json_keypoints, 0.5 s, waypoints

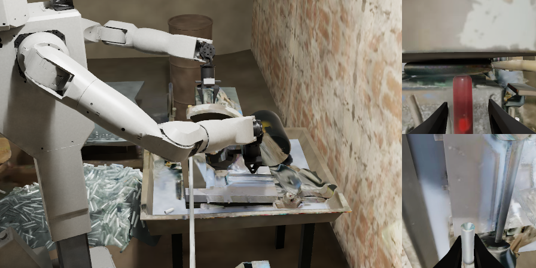R 699 -258 150, 13 11 -99, 40 91 15, 12. L 625 -3 345, -14 -35 -93, -93 37 0, 43. Camera -171 -1661 1260, 36 79 -50, 91 -42 0
{"right": {"points": [683.4, -271.6, 268.7, 692.8, -272.9, 148.0, 705.4, -243.9, 152.9]}, "left": {"points": [642.0, 38.2, 456.6, 595.8, 8.4, 345.4, 653.9, -15.1, 345.2]}}

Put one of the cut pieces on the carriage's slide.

{"right": {"points": [733.2, -257.8, 189.3, 742.7, -256.4, 69.3, 750.6, -238.1, 71.8]}, "left": {"points": [642.0, 38.2, 456.6, 595.7, 8.5, 345.4, 654.1, -15.1, 345.2]}}
